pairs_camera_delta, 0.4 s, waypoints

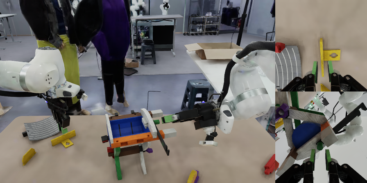R 97 94 685, -97 14 -20, 16 -26 -95, 25. L -312 158 854, 1 90 44, 67 32 -67, 24. Camera 567, -2 -90 -44

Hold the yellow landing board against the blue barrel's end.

R: position x=+0 y=+0 z=+0 grip=-1 | L: position x=-1 y=+5 z=+2 rotation rx=+0.0 ry=+0.5 rz=-0.3 grip=-1
